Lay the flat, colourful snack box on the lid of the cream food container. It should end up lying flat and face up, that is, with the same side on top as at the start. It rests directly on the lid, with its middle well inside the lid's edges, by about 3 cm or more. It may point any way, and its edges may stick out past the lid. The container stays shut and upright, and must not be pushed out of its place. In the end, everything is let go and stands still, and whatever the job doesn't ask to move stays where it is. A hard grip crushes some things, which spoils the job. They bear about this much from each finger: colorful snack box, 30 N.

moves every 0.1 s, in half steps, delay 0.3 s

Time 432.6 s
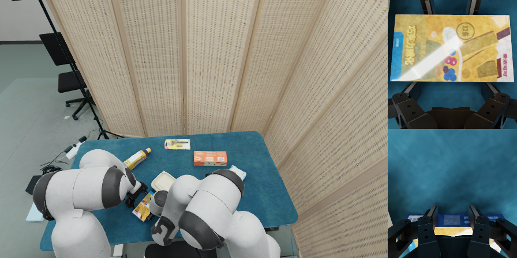C547 R452773341477596516446500416045e517625296 L431775355530593480445500416085e430619304

R447458522504500507500 L537476458
R445452517503500508500 L537470455
R445448515503500508500 L535466451
R442442512505500510500 L535460448494502497500
R442438512505500510500 L534458446494502497500
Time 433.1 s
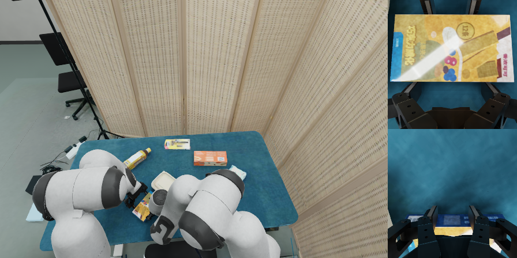C547 R452773341478596515446500416045e517625296 L431774355530594481445501416085e430619303

R442434509506500511500 L532456445493502496500
R444436510506502511500 L534462446491502497500
R445442512506502511500 L535468448491502497500
R447446513506502511500 L538474448490502496500
R450450513506502511500 L539478449489502498500
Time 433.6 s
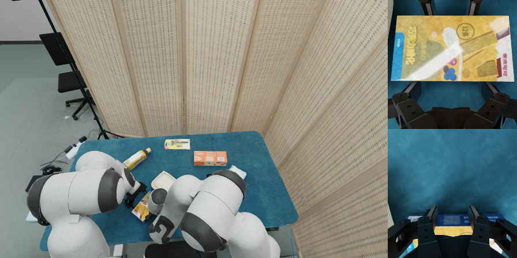C547 R452771341479597514446501416045e518624295 L430772355530594483446502416085e430617300

R450452513505502513500 L539478449489504498500
R450452513505502513500 L539480449489504498500
R450452513505502513500 L539480449489502498500
R450452513505502513500 L539480449489502498500
R454440520505498513500 L536472444489506498500
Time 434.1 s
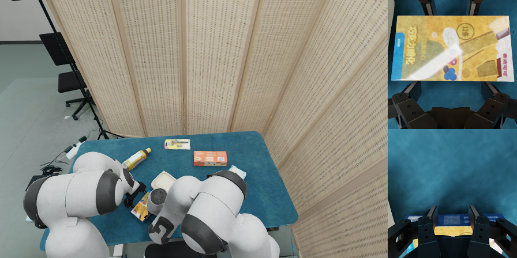C547 R451770340479597515446501416045e518623294 L430771355530594484446503416085e430616298

R456428527505496513500 L532464437489508498500
R458416527505496513500 L532450437489508498500
R460404528506496511500 L533438438489506498500
R464398530507496510500 L535432439487504496500
R467396527507496510500 L537430439487504496500
R471396525507498510500 L540432442487504496500
R473400524506498511500 L543436445489506498500
R478406526506500511500 L551442454487506499500
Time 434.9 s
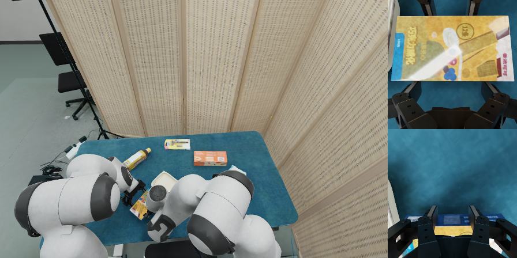C547 R450764341479597514445500416045e523620293 L429765355530594484445503417085e429614293

R483412527508500512500 L555448461487508499500
R480426525508500512500 L552464459487508499500
R477438522506500511500 L549476456486508500500
R472448518506498511500 L544486450486506500500
R468452517505498510500 L539490449486506500500
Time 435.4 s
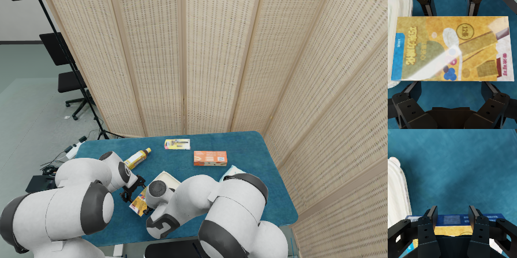C547 R452755342479597515445501417045e529616288 L431755357531594484444505417085e428612286

R467454518503498511500 L538490451486504500500
R467454518505498513500 L538490451486504500500
R467454518506498511500 L538490451486504500500
R467452518506498511500 L538490451487506502500
R467452518506498511500 L538490451487506502500
R478448529506500511500 L551492466487508502500
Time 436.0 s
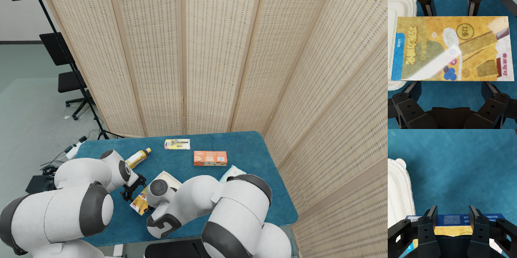C547 R453754343479597515444501417045e531615287 L432754357531594484444505417085e429611285

R491442539506504511500 L566494479487510502500
R506440552506506511500 L581498496487514502500
R515440560506508511500 L589504504486514500500
R518446566506510511500 L592512510483514501500
R517450567506510511500 L592516510483514501500
R514458570506510511500 L592520510483514501500
R512462572506508511500 L594522508483514501500
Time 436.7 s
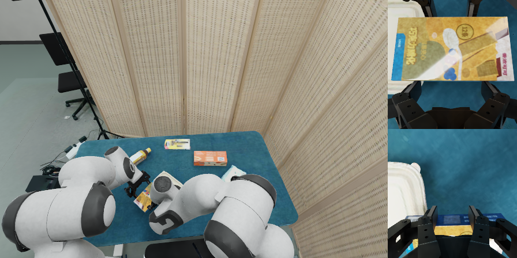C547 R458752347480597515441501419045e533615287 L438752363530594485440506420085e430612287

R513470575507508510500 L594522508483512501500
R510476577509508511500 L595520507483512501500
R494474565509506511500 L579518492483510501500
R490478564509504511500 L575518487483508501500
R484480564509504511500 L569516482483508501500
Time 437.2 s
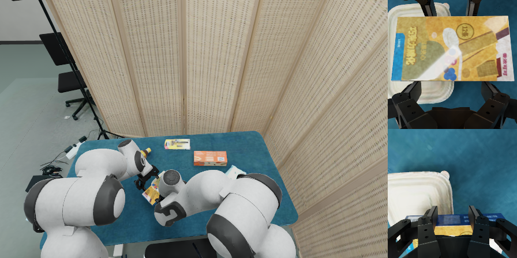C547 R467753355482597516435500424045e535614289 L448753372529594482435505425085e433615295

R482482566509504511500 L569514482485508502500
R475482562510502512500 L561510475485506502500
R472480562510502512500 L560508474485506502500
R468478561510500512500 L556508470485506502500
R468478561510500512500 L554506468485506502500
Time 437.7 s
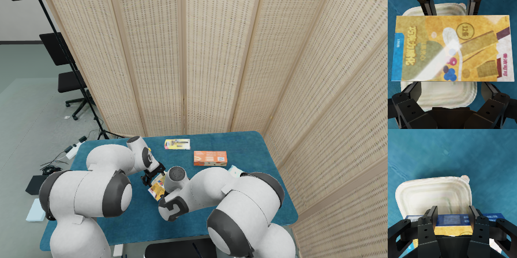C547 R473754360483597517432501427045e536615290 L455755378528594480431505428085e436618301

R468476561510500512500 L555506467485506502500
R467476562509500511500 L555506467486506503500
R465476563509502511500 L555506467486506503500
R464476562509500511500 L553506464486506503500
R460476558509500511500 L548506460485506505500
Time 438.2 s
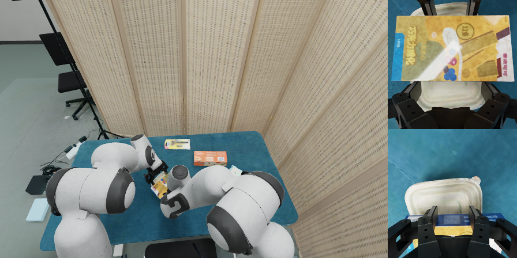C547 R476755363483597517430501428045e536615292 L458756381528594479430505429085e437620303

R455474554510500512500 L544504456483504503500
R452474551510498512500 L541504453483504503500
R451472550510498512500 L539502452485504505500
R451472550510498512500 L539502452485504505500
R451472550510498512500 L538502451485504505500
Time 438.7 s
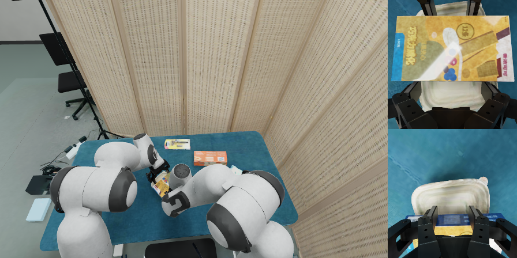C547 R478755365484597517429501429045e536615293 L460757383528594479429505430085e437621305

R451472550510498512500 L538502451485504505500
R451472550510498512500 L538502451485504505500
R451478550510498512500 L538510451485504505500
R451486550510498512500 L538520451485504505500
R451492550510498512500 L538528451486504503500
R451496550510498512500 L538534451486504503500
R456496544510498512500 L531530458486502503500
R462492541510500512500 L527524465486502503500
R469488534510500512500 L522516474487502502500
